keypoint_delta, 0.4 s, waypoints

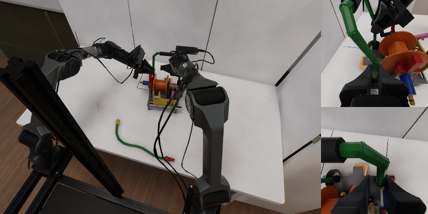R 88 661 664, 9 82 57, 99 -1 -15, 27. L -39 674 684, 87 48 -13, -16 1 -99, 10. Camera 799, 0 82 57, 100 0 0

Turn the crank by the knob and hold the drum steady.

R499493489497507493506506490 L501504499501500508499500489
